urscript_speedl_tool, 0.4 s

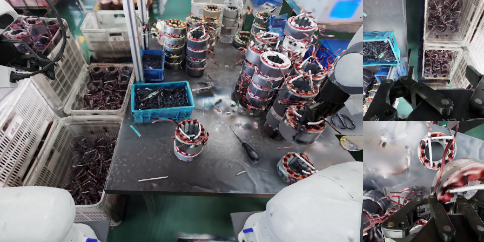R 458 480 417, 4 100 -2, -96 3 -27, 25. L -384 337 431, 0 89 45, -100 4 -7, 88. Camera 719, 2 76 65, 100 -3 0

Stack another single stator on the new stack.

speedl(in_tool([-0.046, 0.109, -0.003, 0.00, 0.00, -0.01]), a=5) # right
rq_move(255) # right
speedl(in_tool([0.000, 0.000, 0.000, 0.00, 0.00, 0.00]), a=5) # left
rq_move(0) # left
